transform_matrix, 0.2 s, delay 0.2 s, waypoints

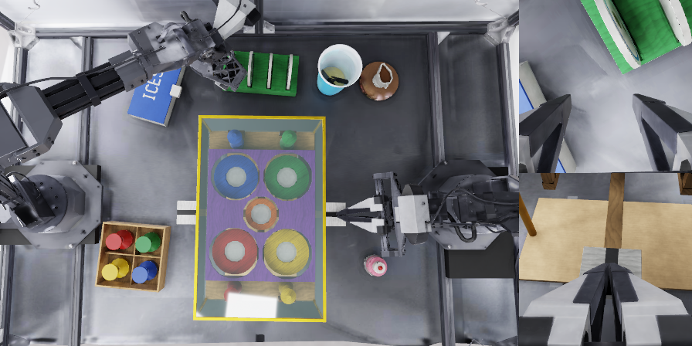R -21 -163 171, -6 89 -44, 100 7 0, 0. L 294 97 117, 17 3 -99, -56 -82 -12, 44. Camera -2 -7 865, 9 1 -100, 0 -100 -1
right matrix: -0.034 0.997 -0.063 -0.021 0.443 0.071 0.894 -0.163 0.896 0.003 -0.444 0.171; gripper: 0.000
left matrix: 0.812 -0.559 0.166 0.294 -0.571 -0.821 0.028 0.097 0.120 -0.118 -0.986 0.117; gripper: 0.044

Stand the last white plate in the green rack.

right matrix: -0.025 0.998 -0.064 -0.022 0.454 0.068 0.888 -0.168 0.891 -0.007 -0.455 0.209; gripper: 0.002
left matrix: 0.256 -0.963 0.085 0.270 -0.964 -0.248 0.098 0.145 -0.073 -0.107 -0.992 0.122
